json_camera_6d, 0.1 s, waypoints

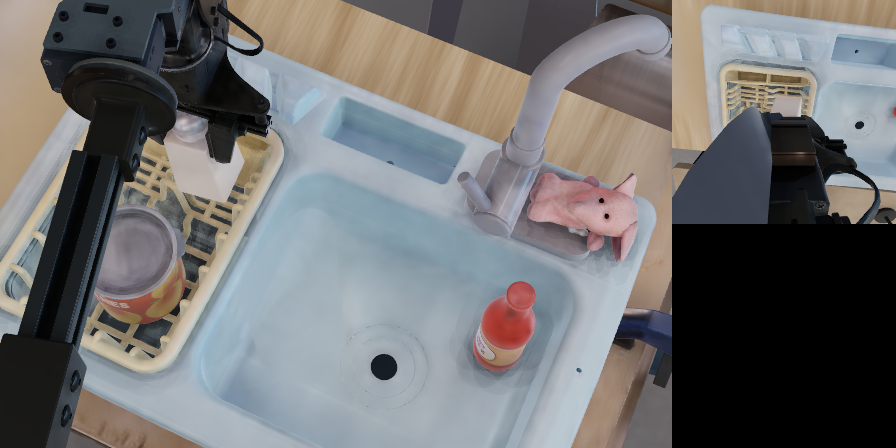R -87 -58 662, -1 41 91, 95 30 -12, 30. Camera 708, 0 -40 -92
{"arm": {"position": [-0.087, -0.058, 0.662], "rotation": [0.325, -0.861, 0.392, 0.946, 0.301, -0.123], "gripper": 0.030}}

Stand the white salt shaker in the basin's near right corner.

{"arm": {"position": [-0.087, -0.061, 0.655], "rotation": [0.333, -0.864, 0.378, 0.943, 0.309, -0.124], "gripper": 0.000}}
